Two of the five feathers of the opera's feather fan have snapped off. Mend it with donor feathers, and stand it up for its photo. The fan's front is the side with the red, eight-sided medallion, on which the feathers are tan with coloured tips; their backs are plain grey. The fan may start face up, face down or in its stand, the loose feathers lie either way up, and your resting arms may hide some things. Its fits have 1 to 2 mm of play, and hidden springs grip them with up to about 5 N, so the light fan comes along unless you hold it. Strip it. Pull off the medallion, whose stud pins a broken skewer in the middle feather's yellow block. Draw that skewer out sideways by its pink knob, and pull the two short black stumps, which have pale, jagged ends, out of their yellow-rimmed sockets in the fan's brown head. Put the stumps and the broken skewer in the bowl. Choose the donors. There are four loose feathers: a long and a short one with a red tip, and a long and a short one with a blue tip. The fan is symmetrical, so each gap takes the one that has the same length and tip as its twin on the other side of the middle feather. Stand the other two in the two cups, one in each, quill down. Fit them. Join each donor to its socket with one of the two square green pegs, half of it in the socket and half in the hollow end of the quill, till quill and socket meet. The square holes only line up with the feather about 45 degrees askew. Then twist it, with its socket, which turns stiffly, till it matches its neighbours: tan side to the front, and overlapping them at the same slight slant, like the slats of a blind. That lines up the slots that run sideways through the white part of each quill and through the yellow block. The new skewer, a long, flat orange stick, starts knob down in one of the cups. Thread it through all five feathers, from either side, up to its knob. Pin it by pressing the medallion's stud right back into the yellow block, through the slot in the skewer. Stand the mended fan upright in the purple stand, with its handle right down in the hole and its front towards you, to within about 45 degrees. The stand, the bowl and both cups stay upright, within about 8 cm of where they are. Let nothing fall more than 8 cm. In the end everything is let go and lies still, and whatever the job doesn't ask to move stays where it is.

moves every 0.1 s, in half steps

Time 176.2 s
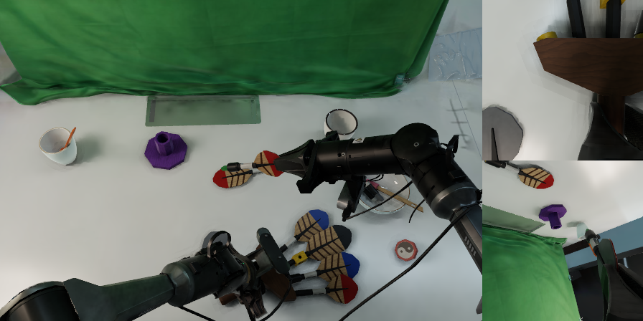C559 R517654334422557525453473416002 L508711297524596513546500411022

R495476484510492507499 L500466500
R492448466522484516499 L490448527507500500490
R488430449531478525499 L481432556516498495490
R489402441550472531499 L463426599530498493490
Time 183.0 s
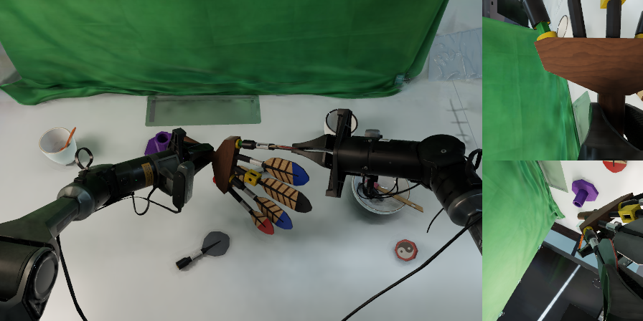C559 R525652341419545538485547413002 L486682356576537553485590459022

L519490486
R499502496 L519488486
R499502496 L523486483501504494490
R496502495 L529484482502504493490
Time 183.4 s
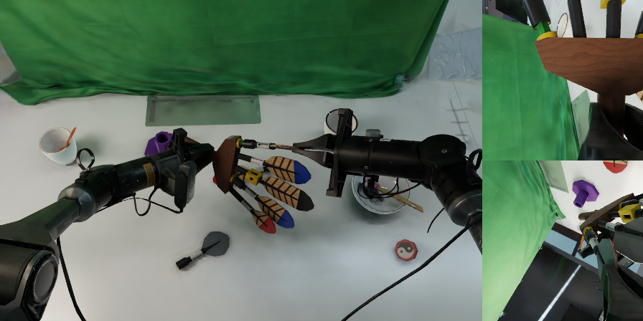C559 R525652341419545538485547413002 L486681356575538554485589458022

R496502495 L529484482502506493490
R496502495 L525484484504506495490
R498502497 L517488485502506496490
R498502497 L513490488502506496490
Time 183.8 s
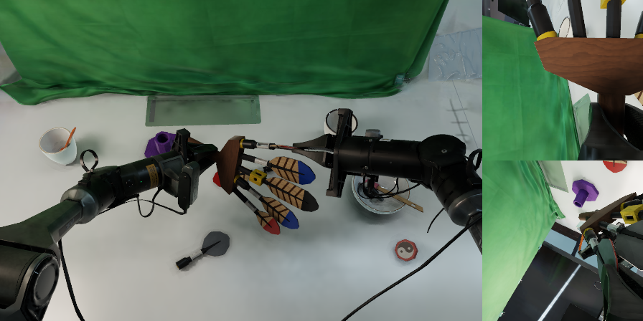C559 R525652341419544538485547413002 L488681355576537554486590458022

L513490488502504496490
L513490488502504496490
L513490488502506496490
L513490491503506498490
L512490493503506498490
L512490493
R499502498492504503499 L511492492
R499502498486506505499 L510492493
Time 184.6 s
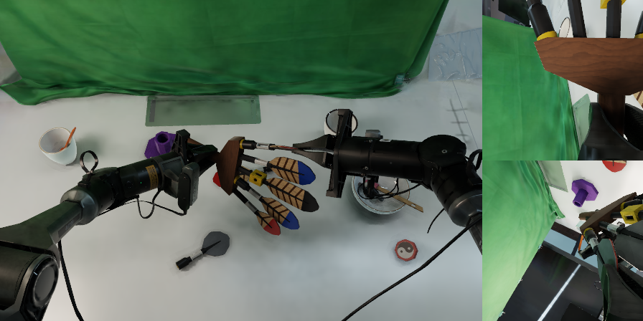C559 R525652340419544538485546413002 L488681355576537554487589457022

R500502500477512509499 L511492495
R500502500471516514499 L511492495
R500502500461520518499 L511492495
R500504497455524520499 L511492495
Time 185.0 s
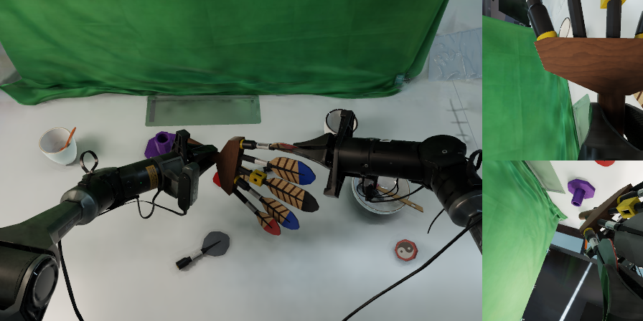C559 R525652340419544538474530408002 L488680355576537554487590457022

R500504497449528525499 L510494493
R500504497446530527499 L510494493
R500504500447530526499 L509494496
R500504500449528525499 L508496497
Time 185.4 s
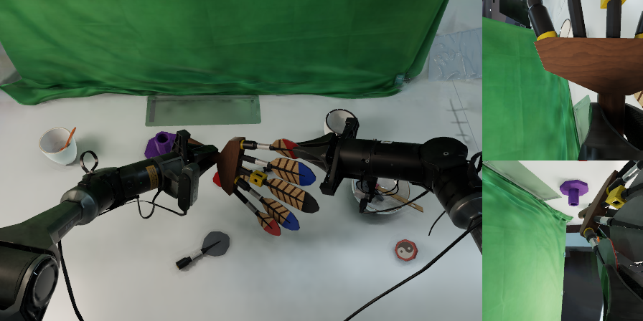C559 R525652340419544539457500410002 L488680355576536554487590458022

R500504500455524520499 L508494497
R500504500463520517499 L508494497
R500504500472516513499 L508496497
R500506500480512510499 L508496497
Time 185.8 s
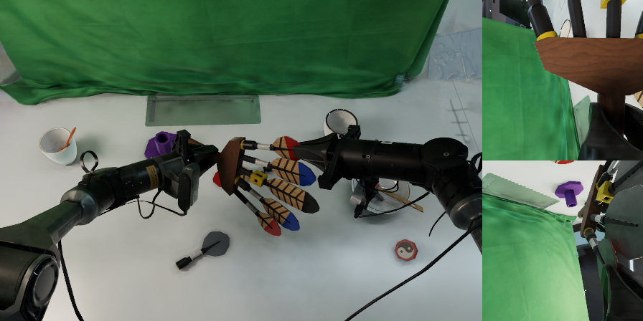C559 R525652339419544539449480416002 L488680355576536553487590458022

R498506501486508505499 L508496497
R498504501492504503499 L506494498
R498504501 L505496496
R498504501 L506496498
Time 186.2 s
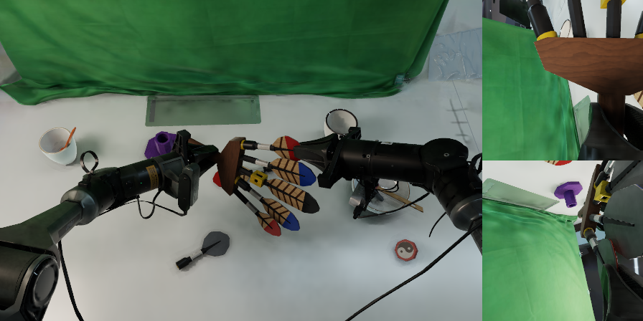C559 R525652339419544539448477418002 L488680355576536553487590458022

R498506501 L508496497
R498504501 L506496498
R498504501 L506496498
R498504501 L505494496
R498506501497502500518 L508494497
R498504501497502500518 L506496498
R500504503497502500512
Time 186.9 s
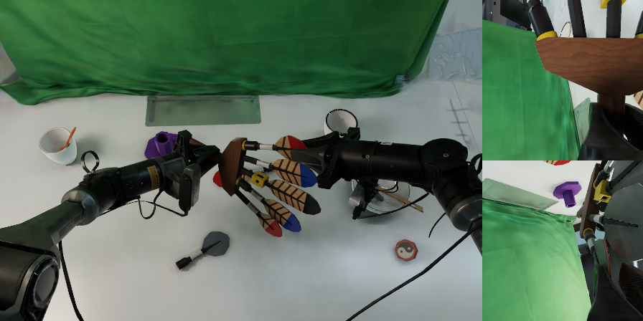C559 R525652339419543539448476418018 L489680354577536553487590458022

R501506504
R501506504
R504506505
R502504503
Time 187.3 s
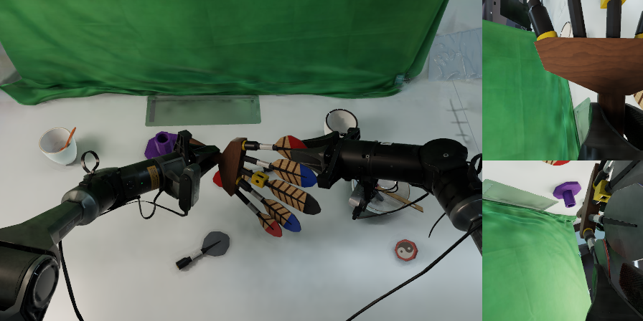C559 R525652339419543539448476418019 L489680354577536553487590458022

R501504504
R501504504
R502504503
R502504503
R510500500
R516496495
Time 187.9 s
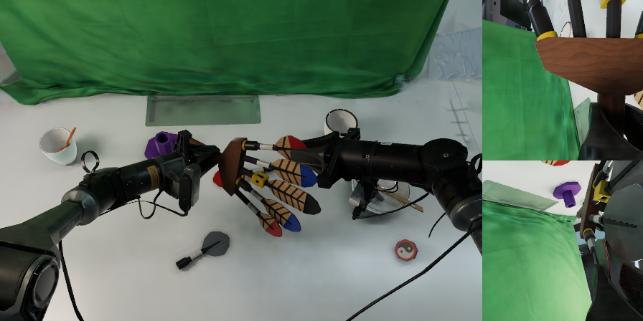C559 R525652339419544539448475418019 L489680354577536553487590458022

R531488488
R543480481499502498500
R548474475 L496504501
R553472474499504498500 L488510507497494502490
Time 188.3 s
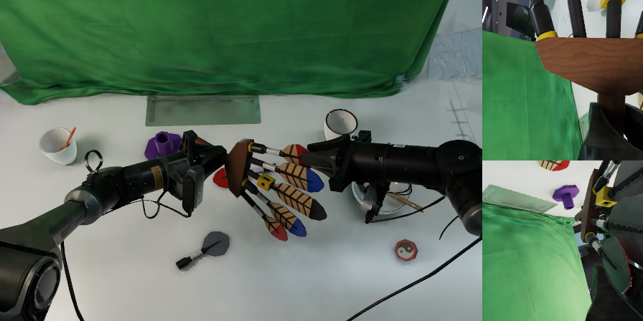C559 R530650336419545538448474419019 L493677352581532549487591461022

R549472479 L484514522491482504490
R543474484 L488516531487472502490
R529482489 L503516535474456499490
R518486494 L513514535465442493490
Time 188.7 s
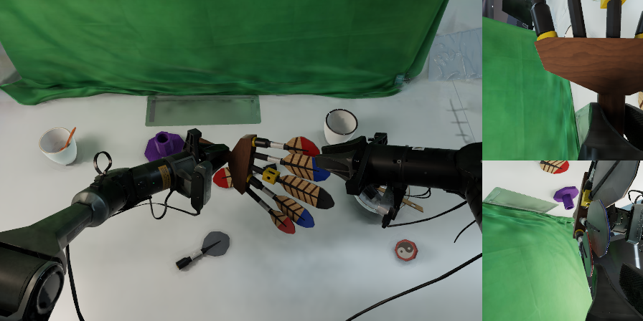C559 R534648333419545538447474419019 L495678355574537556492588454022

R513488498 L522530513447430492490
R513488498 L525546489433424490490
R513488498 L524566448420426492490
R513488498 L523580413412432492490
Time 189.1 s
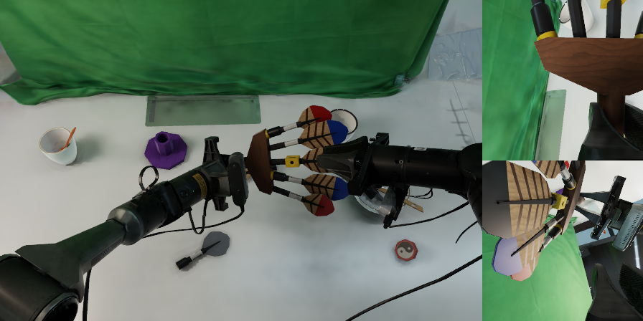C559 R535647333419545538447474419019 L502685350553555564517568428022

R510492500 L516580387414438498490
R506494501 L509574374418444500490
R503496500 L504566363423454507490
L502558357429460508490
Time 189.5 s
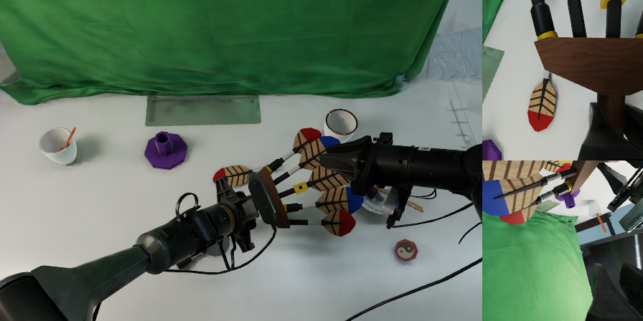C559 R536647333420545539446474420019 L507695328537579548540533414022

L503548352434470511490
L502542350435476513490
L498542365443482514490
L494544380451488514490
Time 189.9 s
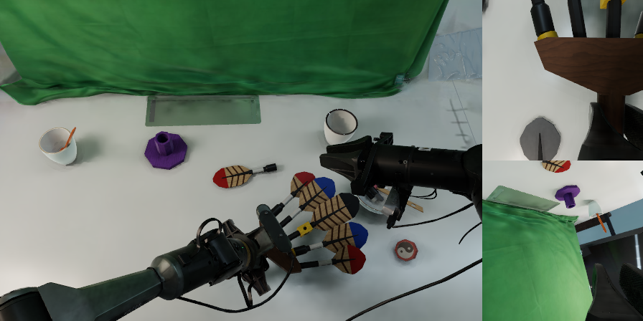C559 R536647333420545539446474420019 L510700305529592525549507413022

L490552425468492511490
L484562462482494509490
L478566484490496510490
L477566489493498510490
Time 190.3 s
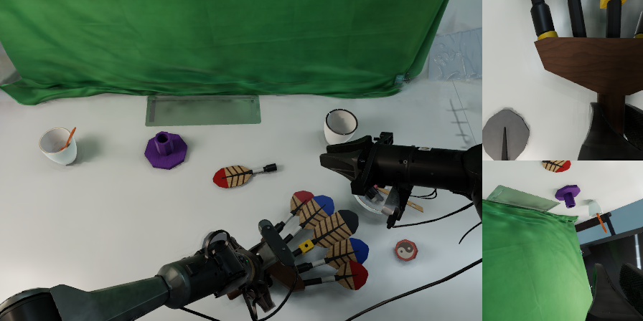C559 R536646333420545539446475420019 L511705299529594518551501414022

L478550491493498510490
L480536493493500510490
L480528493493500510490
L478526491494500509490
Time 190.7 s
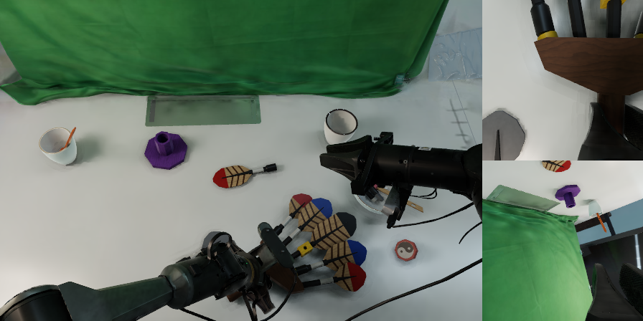C559 R536646333420545539446475419019 L511708299529594518552500415022

L478524494494500509490
L478524494495500511490
L481522494495500511490
L482516496496500508490
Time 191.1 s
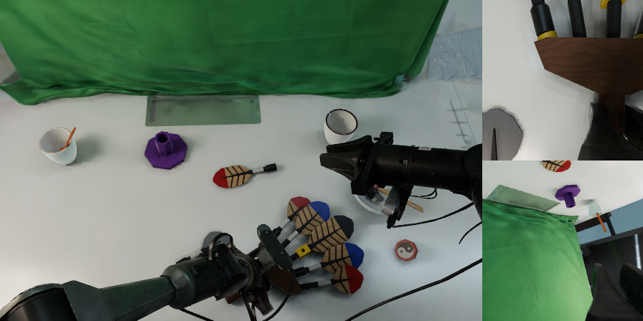C559 R536646333420545539446475419019 L510710298527595516552500415022

L486510498498500507490
L492504499
hold
hold
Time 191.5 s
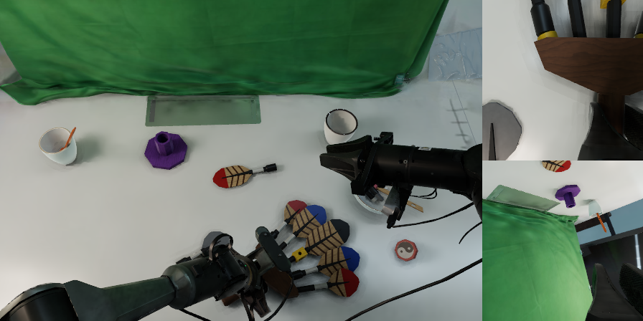C559 R536646333420545539446475419019 L509711297525596515552500414022

hold
hold
L501500502499500498520
L501500502499500498520
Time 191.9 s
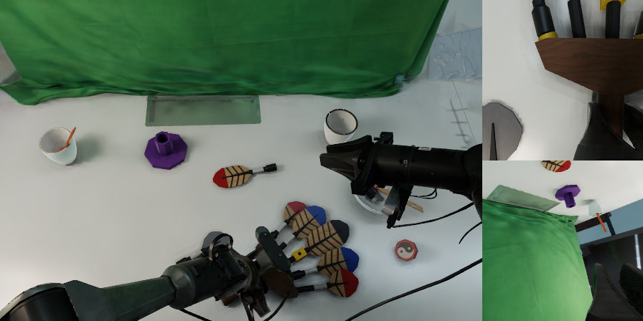C559 R536646333420545539446475419019 L508711298525596515551501414032

L501500502500500500516
hold
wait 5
L495484496
L490470493
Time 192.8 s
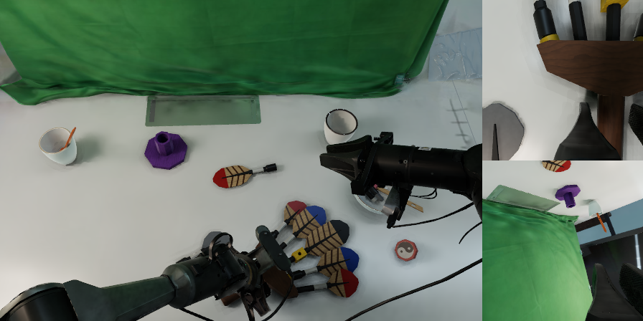C559 R536646333420545539446475419019 L508710298525596516551501414041

L480442493
L474420495502498499500
L459438542512490496500
L446466592521484495500
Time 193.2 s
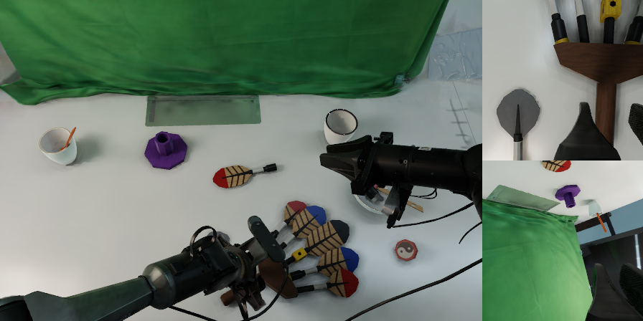C559 R536646333420545539446475419019 L505700301526595519555502416041

L427486628531480495500
L416492639536480496500
L405492634536482496500
L401488629536482496500
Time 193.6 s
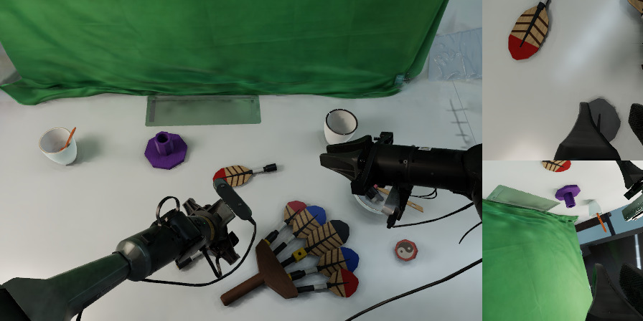C559 R536646333420545539446475419019 L491699324525588539565514426041

L392486619538484497500
L385484614538486497500
L376484601536488498500
L371482592534490500500
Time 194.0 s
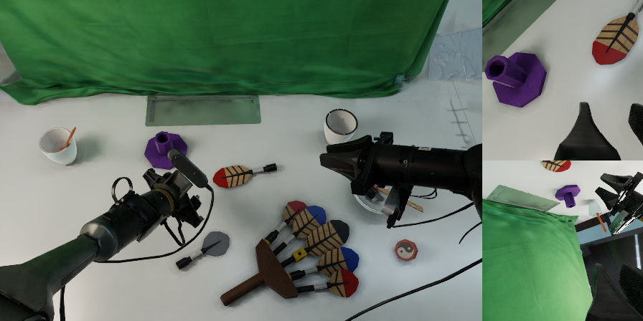C559 R536646333420545539446475419019 L471696344522577559574526438041

L365482577534490502500
L360480566535490504500
L353480550535492504500
L352478539535492507500
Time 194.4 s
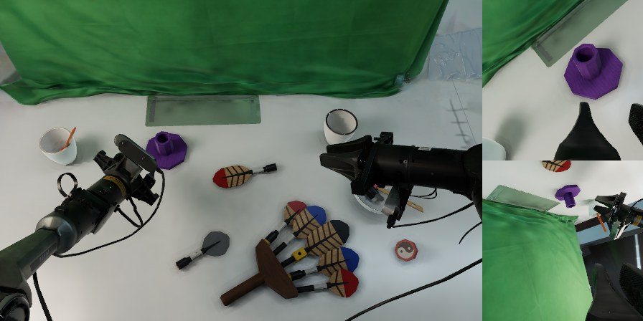C559 R536646333420545539446475419019 L446691356516564575578539451041

L350478518534494505500
L349478504534496505500
L354480480532498504500
L360480464531500502500
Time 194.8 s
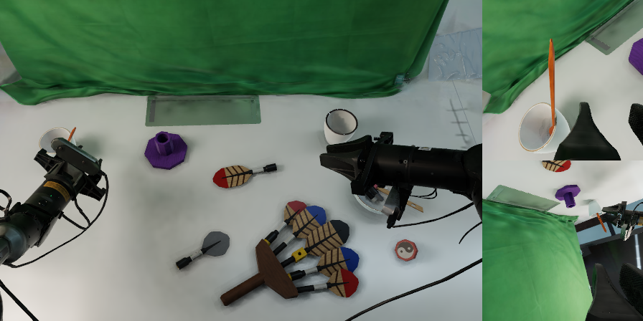C559 R536646333420545539446475419019 L418686357510547588579550464041

L386484460529502499500
L408488463525504497500
L458500491515506497500
L495510516508506497500
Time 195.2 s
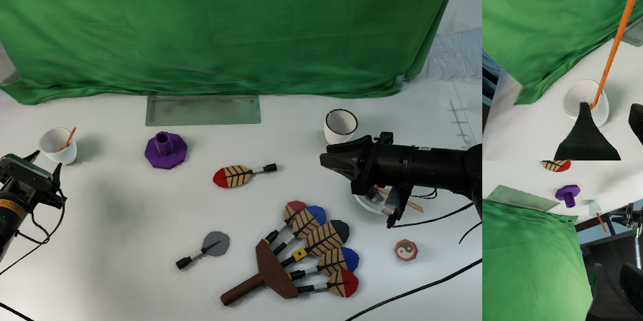C559 R536646333420545539446475419019 L403684353510535593580553472041

L513514521
L512506513
L509502506
L510500503
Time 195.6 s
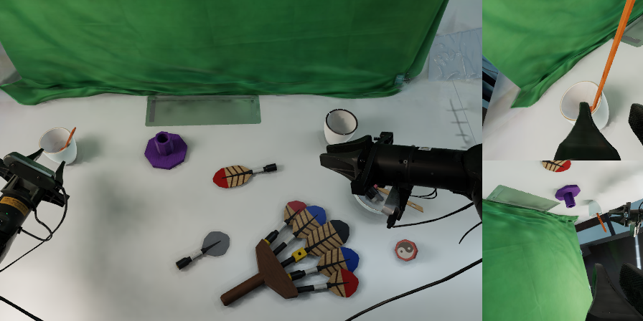C559 R536646333420545539446475419019 L403685355511535593579553471041

L508502501
L507502502
L507502502
L506502501
hold
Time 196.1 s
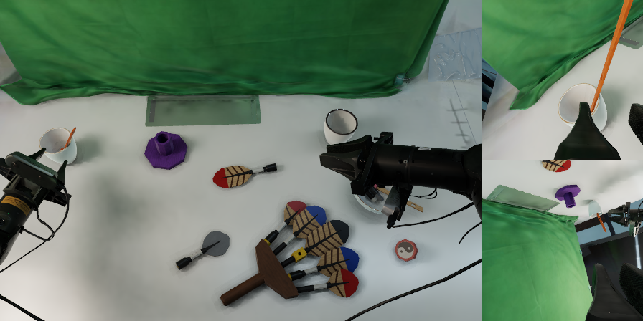C559 R536646333420545539446475419019 L404685355512534593580553471041

hold
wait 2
L503500508497502500491
L507502517496506501491
L516502533494510502495
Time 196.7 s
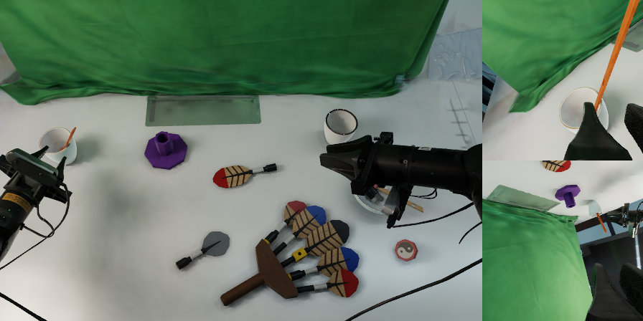C559 R536646333420545539446475419019 L405684358513534593579553470033

L524508542492512503500
L523516548492510503500
L515520548494506502500
L510520537
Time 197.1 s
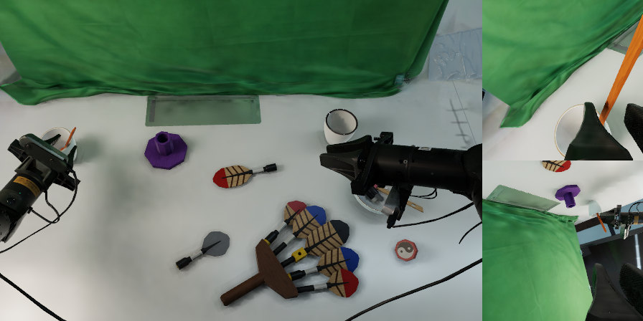C559 R536646333420545539446475419019 L409686366518536592576554464032

L505516526
L499510513
L495506506
L494502502
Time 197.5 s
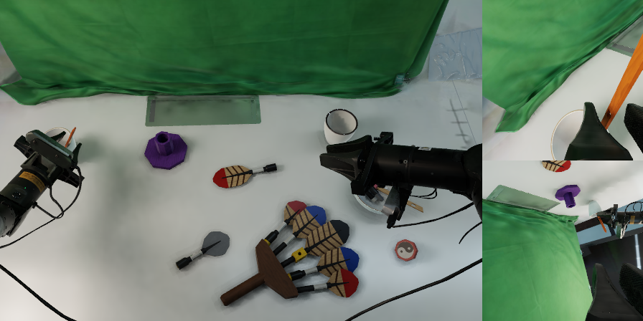C559 R536646333420545539446475419019 L410688368519537591576554463032

L494502502
L496502501
L496502501
L496502501
hold
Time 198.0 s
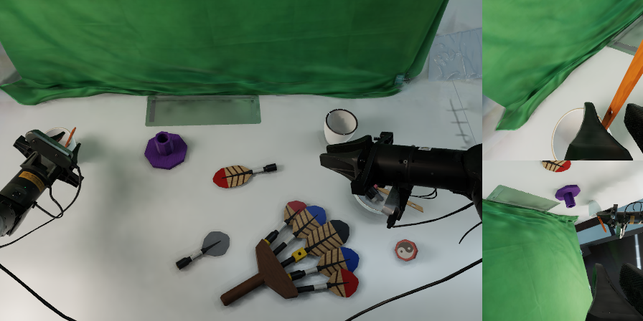C559 R536646333420545539446475419019 L409688368518537591576553463032

hold
hold
hold
L500500500500500500468
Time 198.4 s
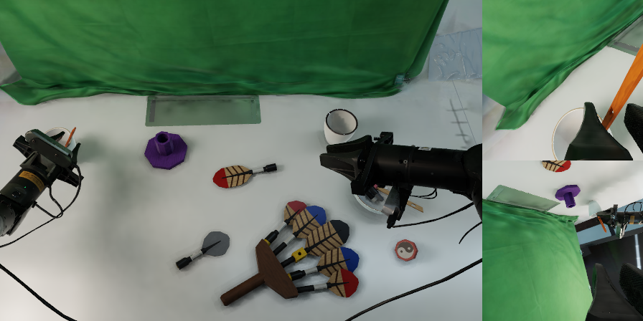C559 R536646333420545539446475419019 L409688368518537591576553463025

L500500500500500500468
L500500500500500500483
hold
hold
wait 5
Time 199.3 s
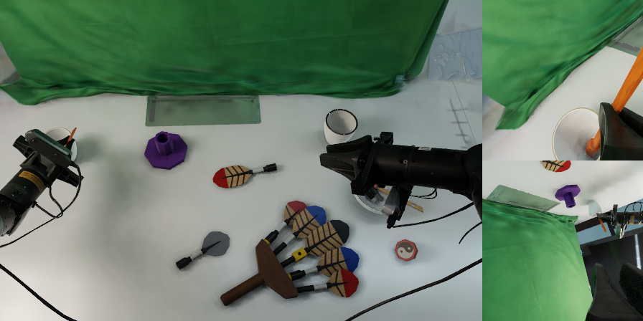C559 R536646333420545539446475419019 L409688368518537591576553463002

R495496494506498498515 L505486496
R492490486509494496515 L509470496
R482482471520486493508 L514444492
R475478459526480491500 L522420489
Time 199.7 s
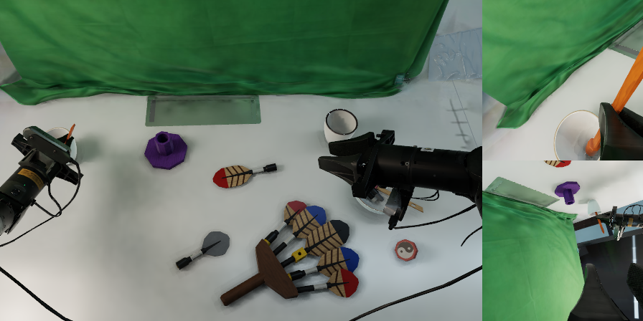C559 R535644331420544540448482416034 L410684367517538591578551464002

R464472437538472487500 L520400490
R458466422544466485500 L516388491
R454462407551460482500 L502376499507482482498
R454462397556458481500 L491370504510460463498
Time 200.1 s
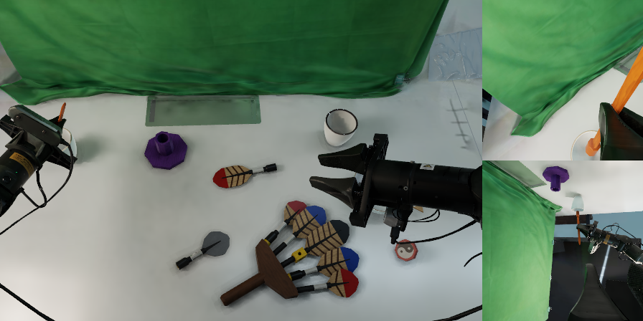C559 R530637321417541537462504408034 L411669367516537592579550466002

R457466390560456481500 L484390499509442441498
R458470389563456481500 L482410489506434426498
R460478395560458483500 L495444474497438415498
R462486401558460485500 L512470462491444407498
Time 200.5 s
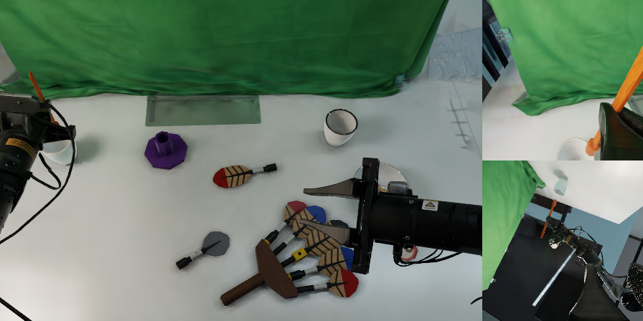C559 R522630301412537529489544411034 L410654366494534594599511503002

R461502440540474490500 L532488452486450403498
R459512475521486495500 L546502444483456403498
R467518502509496498500 L561512435479458401498
R474518512 L570518429477460401498
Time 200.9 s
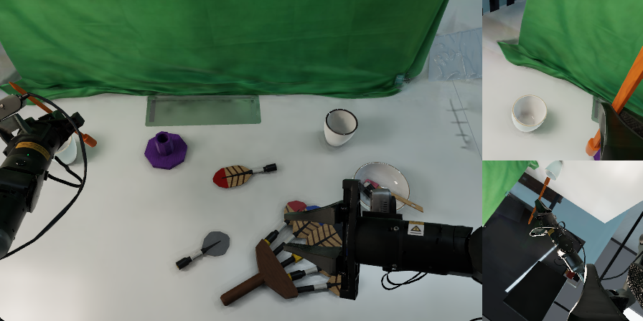C559 R516630294410536524500556417034 L418654358491548588586460531002

R485516513 L590526419471468402498
R493512510 L607530412466474403498
R497512510 L624524409461486407498
R496512508 L632516406459492411498
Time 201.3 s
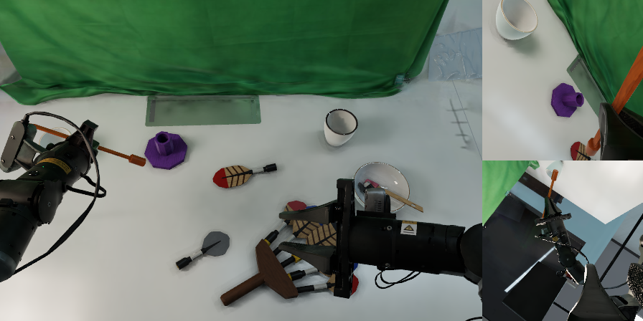C559 R514630295410536525500556417034 L437659345509564576548430553002

R498512507 L636504405461502420498
R498510507 L638494404464506424498
R498508507 L633482400464512430498
R498504504 L629474398465516432498
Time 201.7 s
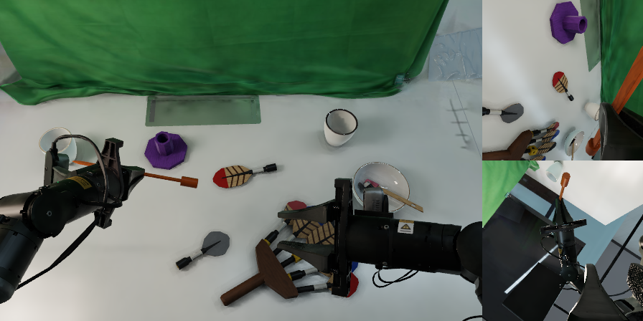C559 R514632295410536525500556417034 L460657330540568561518428568002

L622462393465520436498
L618454391465522439498
L601450398468522446498
L585450406473522453498
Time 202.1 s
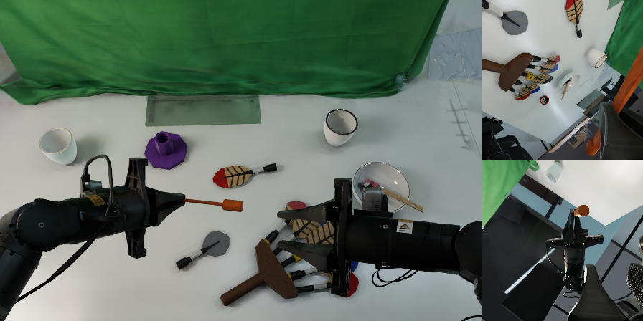C559 R514632296410536525500556417034 L479650314568559543503439579002

L560460426482518466498
L540470443488514477498
L521484465493508488498
L509494478496504495498
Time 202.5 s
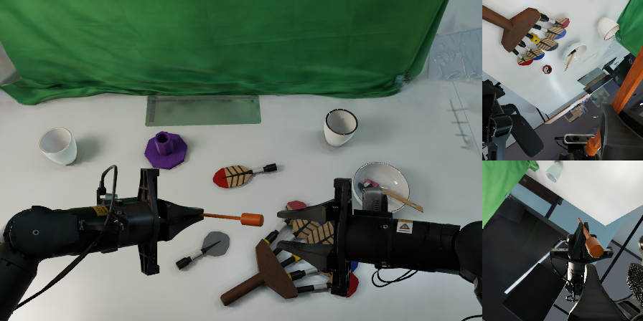C559 R514632296410536525500556417034 L485645307578552535500445583002

L503498488
L500500490
L498500491
L498500491
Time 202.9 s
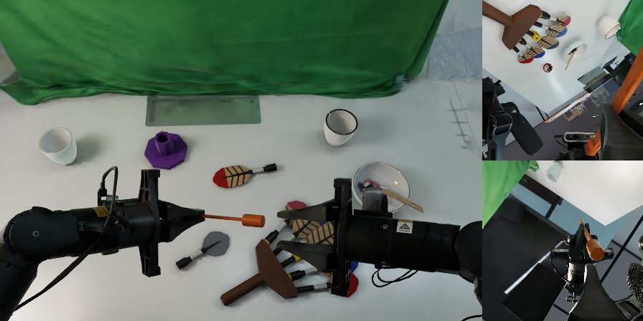C559 R514632296410536525500556417034 L486644306578552534500445584002

L500502493
L499502496
hold
hold
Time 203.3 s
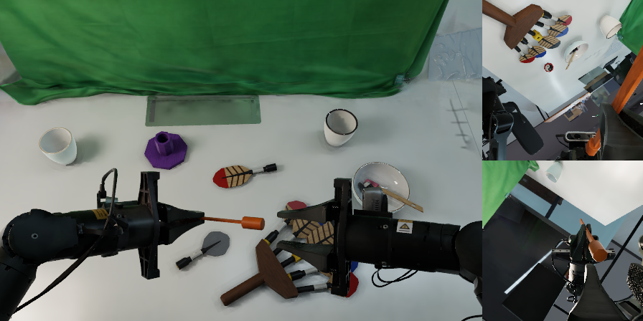C559 R514632296410536525500556417034 L486645305578552534500445584002

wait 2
R489506505
R480510510497498502500
R463516517
R451522521497498502500
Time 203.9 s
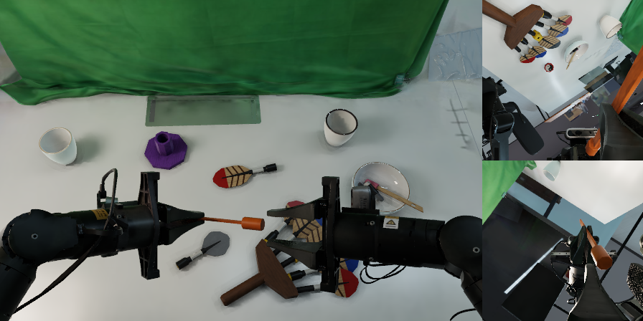C559 R510634297409536523500554416034 L486645305578552534500445584003

R457518519
R466512515
R482504509
R492498503
